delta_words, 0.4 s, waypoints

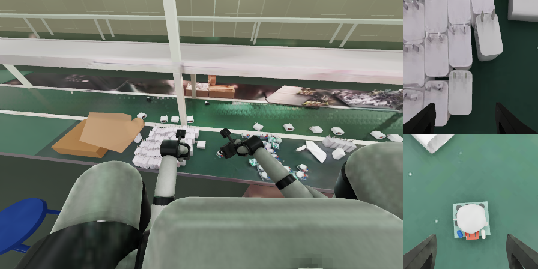R 134 596 458, -35 81 48, 80 0 60, 57. L -100 563 408, 3 85 53, 100 0 -6, 49. Base. Camera 669, 0 72 70, 100 0 0

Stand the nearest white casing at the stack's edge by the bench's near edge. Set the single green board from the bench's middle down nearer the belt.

R right 0 tipaway 0 open 1 L right 0 tipaway 0 open 1 B509499501
